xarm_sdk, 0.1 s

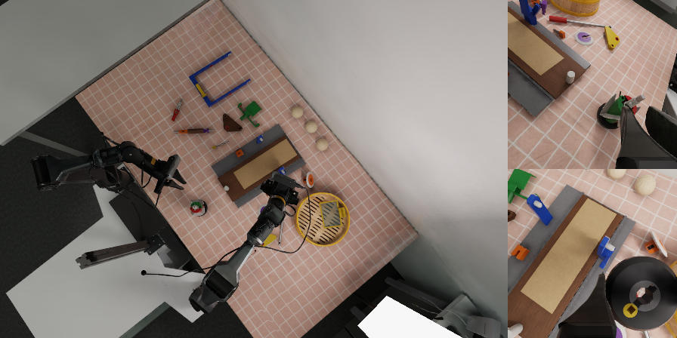R 499 -156 183, 49 25 -84, 45 -89 0, 70. L 209 76 213, 25 -75 -62, -83 -49 27, 17. Camera 341 -178 1400, 9 11 -99, 78 -63 0
right.set_servo_cartesian([498.8, -155.5, 182.8, -179.8, -33.3, 26.9])
right.set_gripper_position(597)
left.set_servo_cartesian([208.8, 76.4, 213.2, 156.6, -47.6, -41.5])
left.set_gripper_position(145)

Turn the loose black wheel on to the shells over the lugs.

right.set_servo_cartesian([480.9, -128.7, 184.0, -180.0, -32.8, 33.0])
right.set_gripper_position(246)
left.set_servo_cartesian([197.3, 77.2, 210.2, 155.1, -46.7, -42.3])
left.set_gripper_position(148)
